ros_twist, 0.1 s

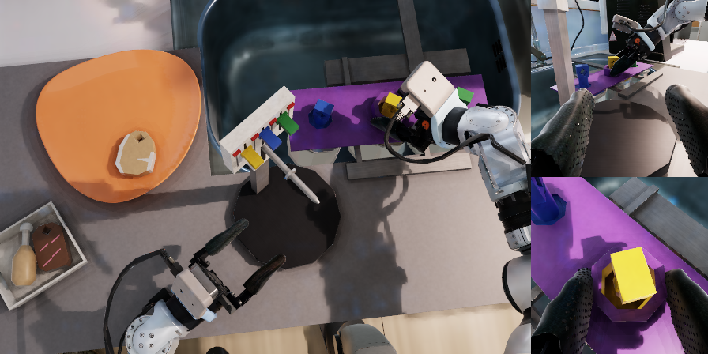R 404 -217 40, 61 42 -68, 56 -83 -1, 48. L 264 27 98, 43 -90 11, -90 -43 1, 53. Camera 163 45 803, 25 -7 -97, -28 -96 0

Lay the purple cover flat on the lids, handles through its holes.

right_twist: {linear: {x: -0.009, y: -0.001, z: -0.011}, angular: {x: 0.00, y: 0.08, z: -0.01}}
right_gripper: {position: 0.068}
left_twist: {linear: {x: 0.000, y: 0.000, z: 0.000}, angular: {x: 0.00, y: 0.00, z: 0.00}}
left_gripper: {position: 0.054}
